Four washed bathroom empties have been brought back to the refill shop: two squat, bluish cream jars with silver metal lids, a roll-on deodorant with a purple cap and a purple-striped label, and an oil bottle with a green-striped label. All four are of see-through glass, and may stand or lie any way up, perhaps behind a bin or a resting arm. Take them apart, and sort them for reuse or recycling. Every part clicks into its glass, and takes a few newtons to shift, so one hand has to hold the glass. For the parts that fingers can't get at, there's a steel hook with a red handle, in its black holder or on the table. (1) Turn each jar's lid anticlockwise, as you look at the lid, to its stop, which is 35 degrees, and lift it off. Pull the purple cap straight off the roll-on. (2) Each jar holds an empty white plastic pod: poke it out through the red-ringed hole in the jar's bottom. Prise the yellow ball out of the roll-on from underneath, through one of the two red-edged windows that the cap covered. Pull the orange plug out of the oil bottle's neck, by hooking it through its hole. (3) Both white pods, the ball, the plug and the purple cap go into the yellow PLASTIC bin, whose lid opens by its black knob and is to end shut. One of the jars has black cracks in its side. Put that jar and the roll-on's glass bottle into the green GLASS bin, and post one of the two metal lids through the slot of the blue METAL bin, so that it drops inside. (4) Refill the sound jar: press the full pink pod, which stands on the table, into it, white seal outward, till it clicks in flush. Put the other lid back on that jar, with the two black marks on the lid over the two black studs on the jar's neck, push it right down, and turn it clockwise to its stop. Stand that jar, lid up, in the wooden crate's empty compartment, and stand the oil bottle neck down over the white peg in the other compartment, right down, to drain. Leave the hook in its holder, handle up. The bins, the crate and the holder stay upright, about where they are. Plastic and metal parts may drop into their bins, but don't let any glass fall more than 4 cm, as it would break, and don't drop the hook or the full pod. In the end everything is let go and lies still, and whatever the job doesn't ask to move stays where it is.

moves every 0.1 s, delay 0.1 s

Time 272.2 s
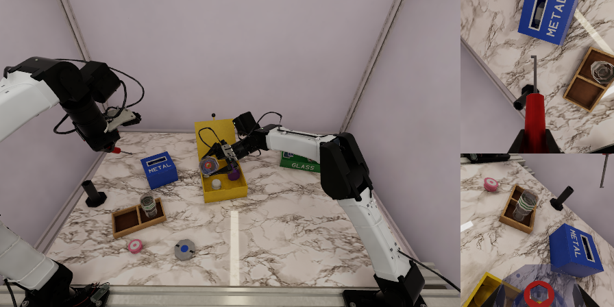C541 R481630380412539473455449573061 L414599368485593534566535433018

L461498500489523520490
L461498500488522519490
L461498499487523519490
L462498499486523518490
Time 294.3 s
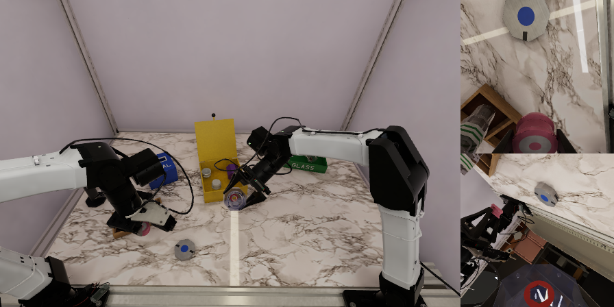C541 R503626341428548449569557455061 L447635327508600503477505403037

R509501477477505491490 L538478494496483494490
R509502477477505491490 L539478495496483494490
R509502477477505491490 L539480495496483494490
R509502476477505491490 L540480496497483493490
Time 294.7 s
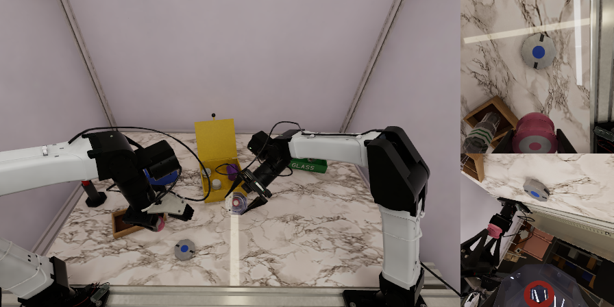C541 R504628339429545446570542443061 L460627327513599504491505400037

R509501476477505491490 L541481496497483493490
R509501477477505491490 L540481497497484493490
R509501477477505491490 L543481498497484493490
R510502478476505491490 L543482498497484493490
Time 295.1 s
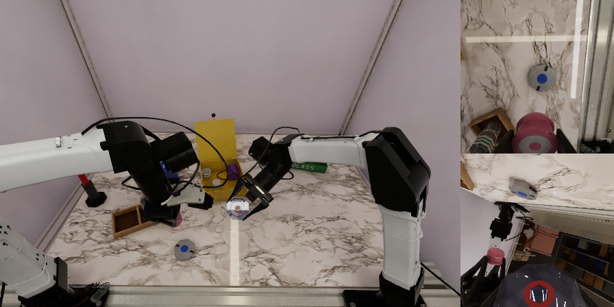C541 R505630336429544444570530435061 L471621327517598505502504400037

R510502477476505490490 L542483497497484493490
R510501477476505490490 L543484497497484493490
R510502477476505490490 L544485498498483493490
R510501477476505490490 L544486500498483493490
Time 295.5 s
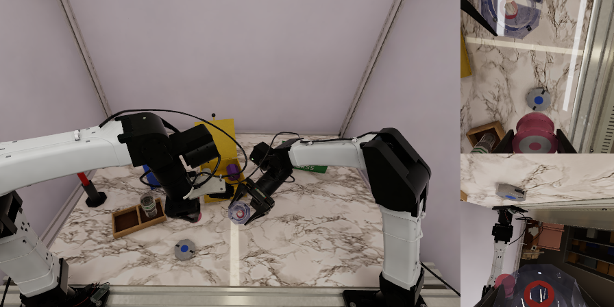C541 R507632334430541442568514428061 L484616326523597506515502401037

R510500478477504491490 L544490501498483493490
R509499479479503492490 L540493502499483494490
R509498480481503493490 L536496503499484494490
R509498481482502493490 L531497503500486495490
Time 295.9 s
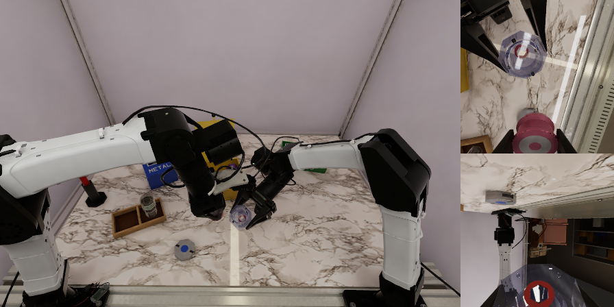C541 R508633332430539440566502424061 L497613326527596507527499404037

R509498482484502494490 L521498503500489496490
R507496483486501496490 L517501505501491496490
R507496484487501497490 L514504505501492496490
R507497484488500497490 L515505505502493496490
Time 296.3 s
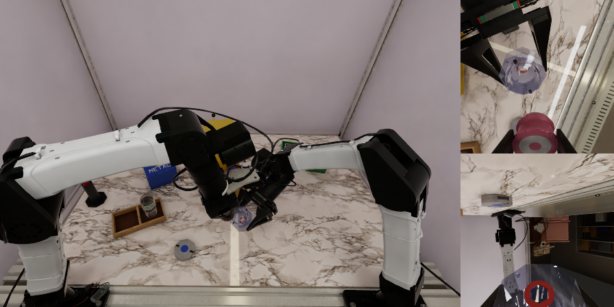C541 R508634331430538440564497423061 L501613326528596508535497406037

R507497484489500497490 L517506505502493495490
R506496487491500498490 L519507505502494495490
R505496490493500498490 L519507506502494495490
R503496494495500499490 L518508506502494495490
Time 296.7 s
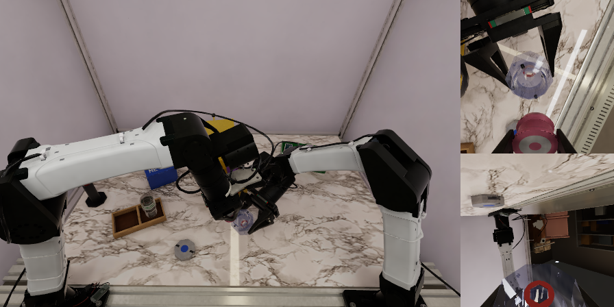C541 R509634328430534437564491424061 L503615326528595509539497408037

R502498497 L517507506502495495490
L514505505502496495490
L512504504502497496490
L510504504502498497490
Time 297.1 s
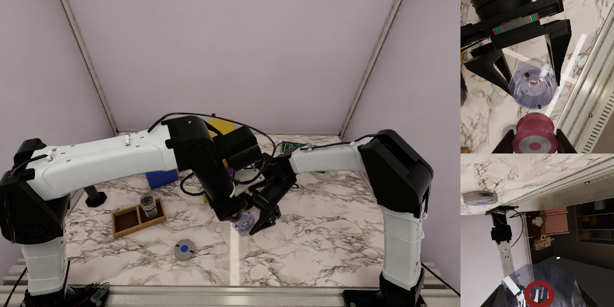C541 R510633327430533436564488424061 L505615326530595509541496409037

L509505504502498497490
L508505504502498498490
L508504504502498497490
L507504503502498498490
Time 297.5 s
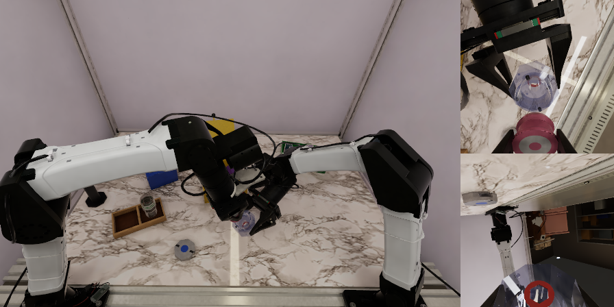C541 R510633327430533436564488424061 L506615327531594510542496409037

L505504502
L503502501
hold
hold
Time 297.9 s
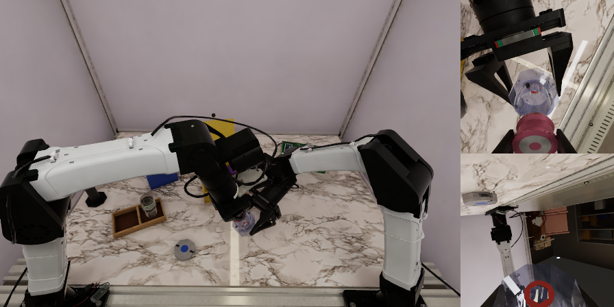C541 R510633327430533436564488424061 L508616327532594512543497410037

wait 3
L501503501
L503505503500500499490
L505506505
L505505505
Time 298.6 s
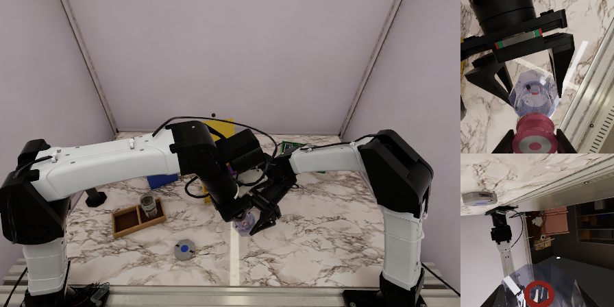C541 R510633327430533436564488424061 L508618328532594512543497410037

L505505504
L504505503
L504507502500501500490
L503505502
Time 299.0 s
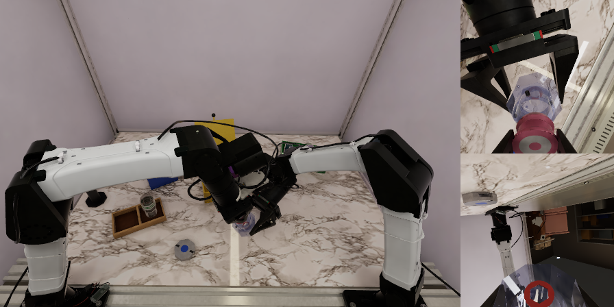C541 R510633327430533436564488424061 L509620328532594512543497410037

L503502502
L502500502
L501498501
L502498501
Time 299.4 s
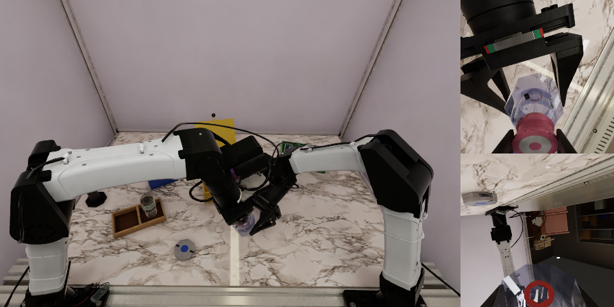C541 R510633327430533436564488424061 L509621328532594512543497410037

L501498501
L501498501
L501498501
L500498501
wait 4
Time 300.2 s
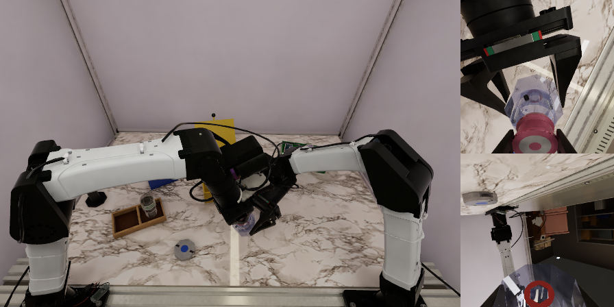C541 R510633327430533436564488424061 L509621328532594512543497410037

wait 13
R499498500499500501490
R498496500498500502490
R498494499497500503490
R497492499496500504490
R497490499495500505490
R497487498494500506490
R497488498494500505490
R497489498495501504490
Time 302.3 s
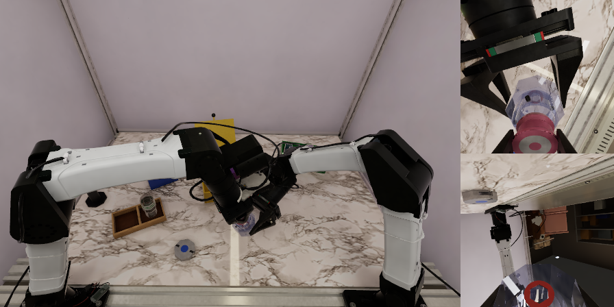C541 R510632327430531436565490424061 L509621328532594512543497410037

R497490499495501504490
R497491499495501503490
R498490499495501503490
R498490499495501503490
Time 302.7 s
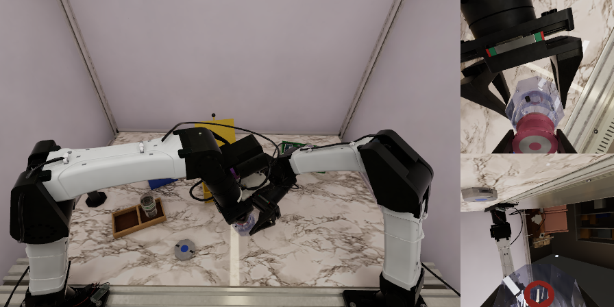C541 R509632327430530436565490424061 L509621328532594512543497410037

R498491499496500503490
R499493499497500502490
R499495500
R499496500
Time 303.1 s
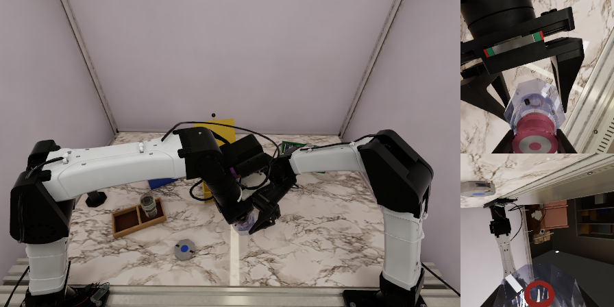C541 R509630327429527435565489424061 L510620329532594512543497410037

R500498500
hold
hold
L499501499
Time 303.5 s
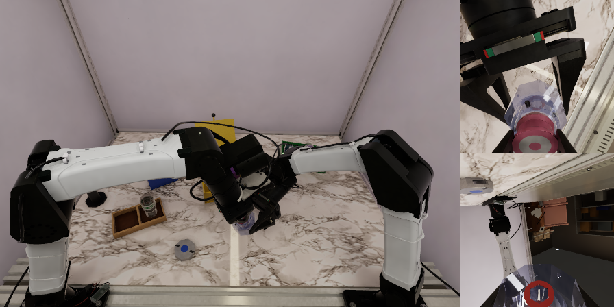C541 R509630326429526435565488425061 L510620329533594512543497410037

L499501499
L499501499
L498501499
L498501499
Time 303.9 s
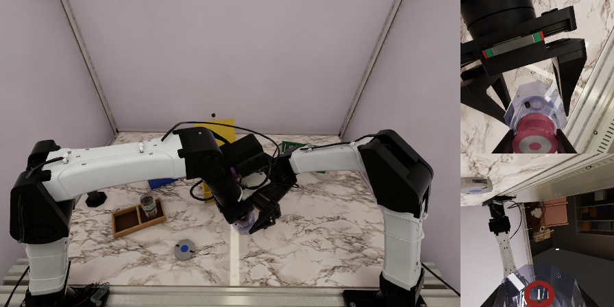C541 R509629326429526435565488425061 L510620329533594512543497410037

L498501499
L498501499
L498501499
L498501499
L498501499
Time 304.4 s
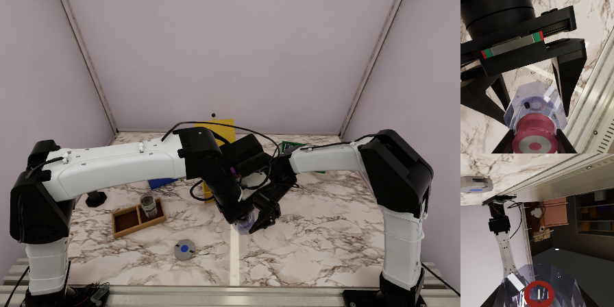C541 R509629327429526435565488425061 L510620329533594512543497410037

L498501499
L498501499
L498501499500500501514
L499501499500500501514
L499501499500500501514
hold
R500502500 L504499500
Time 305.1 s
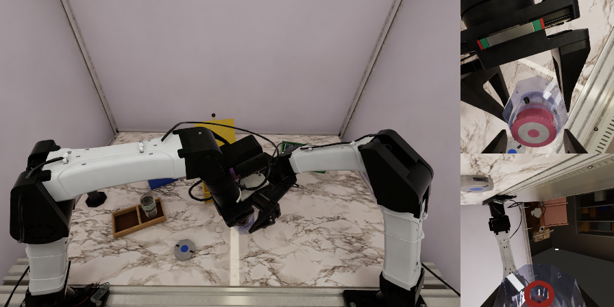C541 R509629327429526435565489425061 L508621328530595512543497410050

R500502500 L505499501
R500502500 L504499501
R500502500 L501495499
R500502500 L498491498500500500500
L498485499500500499500
R500502500 L499479499501500498500
L499483499500500498462
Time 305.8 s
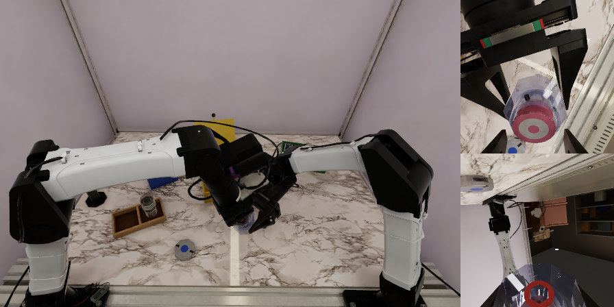C541 R509629327429526435565489425061 L509618328532594512543497410050

L498491499500500499462
L497496499500500500475
L497497499
L497497499
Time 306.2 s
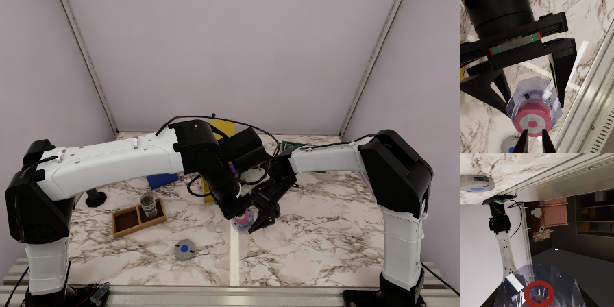C541 R509629327429526435565489425061 L509617328532594512543497410013

L497497499
L497497499
L501504500
L505510502500500499500
L505511502
L507514501
L508514500
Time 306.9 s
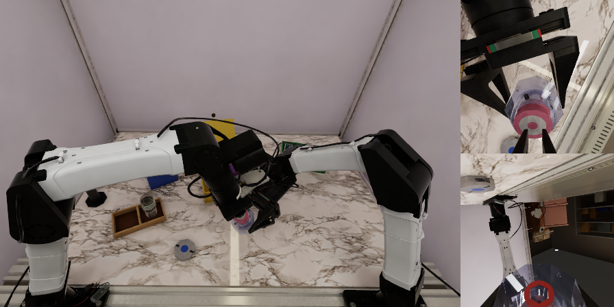C541 R509629327429526435565489425061 L509619328532594512543497410013

L509515501
L509515501
L508514501
L508515500
